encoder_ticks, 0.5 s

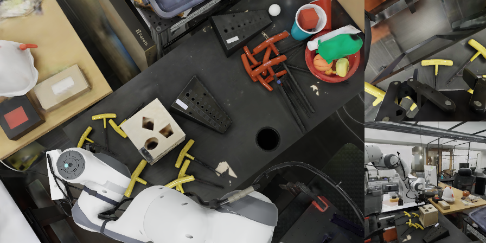R joints 24 75 -5 -66 7 142 144, 684 254 60, 2 1 -100, 78 -63 0, 88. Camera 474 108 1387, 8 -11 -99, -74 -67 1
2318,2900,1989,1302,2131,3658,3691,88

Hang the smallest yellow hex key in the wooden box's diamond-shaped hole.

2324,2908,1979,1319,2145,3646,3695,88
